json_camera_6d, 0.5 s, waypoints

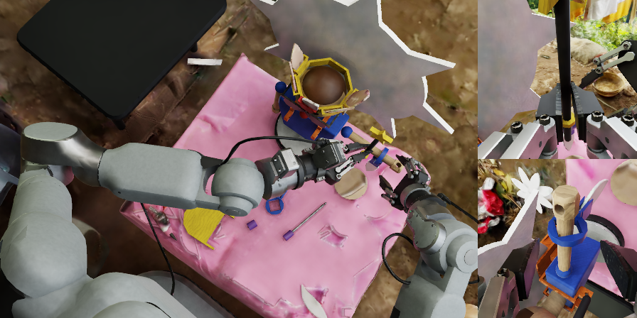R 334 18 1103, -11 -44 89, -51 79 33, 58. L 260 -19 1010, 88 -23 41, 35 90 -24, 9. Camera 1275, 0 -26 -97
{"right": {"position": [0.334, 0.018, 1.103], "rotation": [0.853, 0.415, 0.317, -0.509, 0.795, 0.330], "gripper": 0.058}, "left": {"position": [0.260, -0.019, 1.010], "rotation": [0.317, -0.359, -0.878, 0.353, 0.904, -0.242], "gripper": 0.009}}

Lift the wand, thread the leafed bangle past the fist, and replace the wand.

{"right": {"position": [0.402, 0.087, 1.091], "rotation": [0.854, 0.415, 0.313, -0.508, 0.793, 0.336], "gripper": 0.059}, "left": {"position": [0.338, -0.016, 1.018], "rotation": [0.317, -0.360, -0.878, 0.352, 0.904, -0.243], "gripper": 0.000}}
